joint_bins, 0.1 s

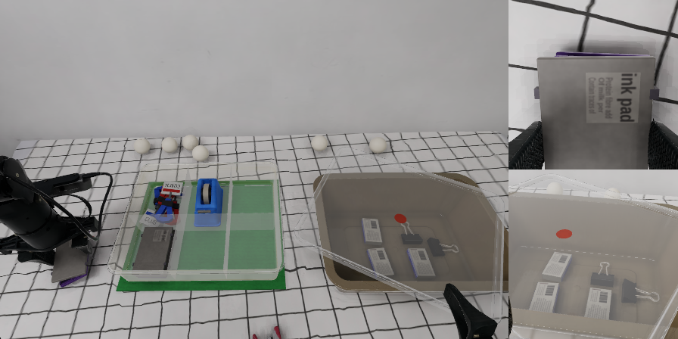R joints 5 0 3 4 20 -6, 177 -274 145, 94 10 -33, 12 -99 3, 100. L joints 14 102 -51 -5 37 0, 301 369 31, 9 3 -100, 30 -95 0, 56. Camera 13 18 546, 69 2 -73, 0 -100 -3

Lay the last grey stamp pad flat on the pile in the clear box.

128 128 128 128 128 128 255 125 120 120 128 143 129 126
